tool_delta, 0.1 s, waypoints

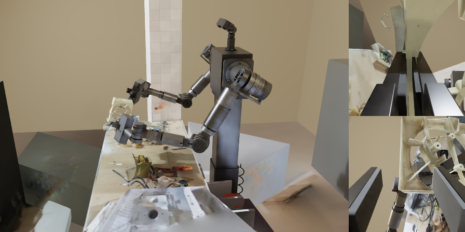R -269 559 1874, -26 1 -96, -35 93 10, 36. L -331 676 1743, -48 2 88, 33 -92 20, 3. Camera 896, 0 34 94, 100 0 0

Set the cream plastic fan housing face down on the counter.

R503497503500501500498 L500500501500500499497
